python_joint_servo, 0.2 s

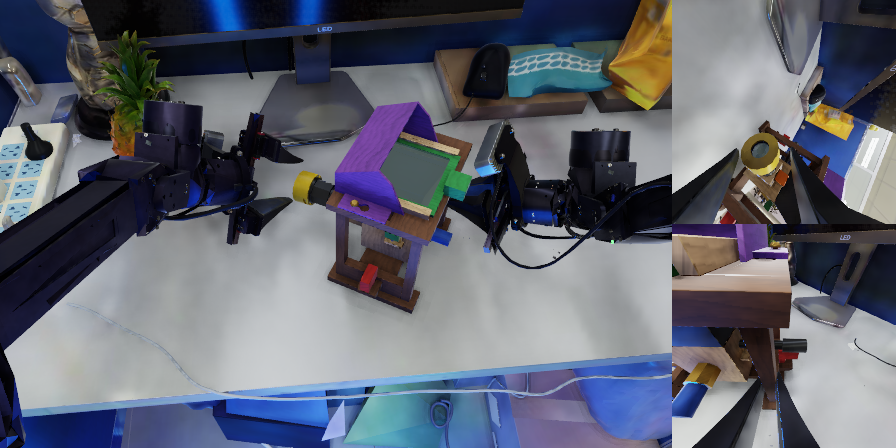R joints -15 118 61 17 -59 -37, 472 -273 70, 59 73 -36, 78 -63 0, 12. L joints -27 146 123 -17 33 -78, 545 -69 81, 32 -78 -54, 45 -37 81, 55. Camera 71 -12 607, 59 -15 -80, -25 -97 0
right.servo_j([-0.255, 2.056, 1.067, 0.300, -1.031, -0.646])
right.gripper.move(0.012)
left.servo_j([-0.477, 2.540, 2.149, -0.295, 0.576, -1.370])
left.gripper.move(0.055)

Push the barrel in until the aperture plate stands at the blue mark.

right.servo_j([-0.260, 2.056, 1.072, 0.294, -1.033, -0.645])
right.gripper.move(0.000)
left.servo_j([-0.453, 2.568, 2.159, -0.270, 0.642, -1.353])
left.gripper.move(0.054)
